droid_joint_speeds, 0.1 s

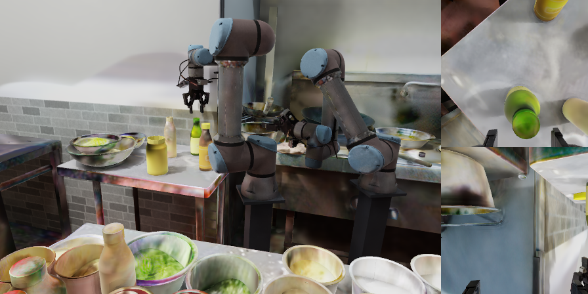R joints 125 -53 146 -273 -90 1, 331 137 222, 82 58 0, -58 82 0, 88. L joints 101 -91 101 -99 -90 -11, 442 484 265, 0 0 -100, -39 92 0, 56. Camera -1080 583 539, 95 -14 -29, -14 -99 1

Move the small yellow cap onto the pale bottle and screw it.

[0.00, 0.00, 0.00, 0.00, 0.00, 0.00, 0.00, 0.00, 0.00, 0.01, -0.01, 0.00, 0.00, 0.35]
